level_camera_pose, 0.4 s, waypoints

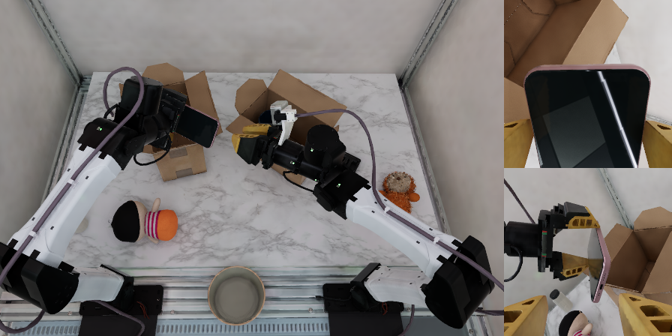R -5 634 436, -88 5 47, 43 51 75, 48. L -162 674 511, 22 66 71, 35 -74 58, 73. Camera 973, 2 87 49, 100 -3 0
R499658359412505547543551575048 L459668378522566571535426558073

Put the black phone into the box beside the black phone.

R499657360413502549543552574048 L463659376528553580522415548032
